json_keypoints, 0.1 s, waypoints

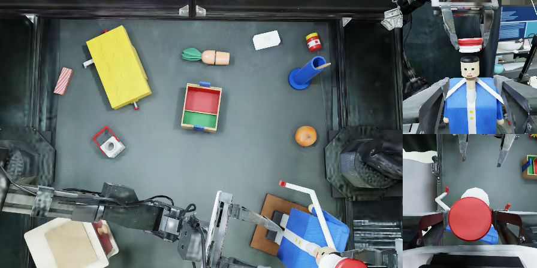R -177 -243 357, 3 49 -87, 100 -7 0, 53. L -146 -134 312, -23 -94 24, -97 23 1, 59. Camera -7 3 835, 11 -4 -99, -1 -100 4
{"right": {"points": [-180.7, -302.3, 461.2, -213.5, -240.4, 357.1, -140.4, -245.7, 356.7]}, "left": {"points": [-118.9, -20.9, 283.4, -184.7, -124.8, 312.7, -107.6, -143.5, 312.3]}}

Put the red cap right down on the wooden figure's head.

{"right": {"points": [-177.2, -296.8, 452.3, -204.7, -237.1, 347.1, -142.5, -241.1, 347.1]}, "left": {"points": [-119.5, -20.9, 283.0, -185.7, -124.6, 312.3, -107.9, -143.5, 312.0]}}
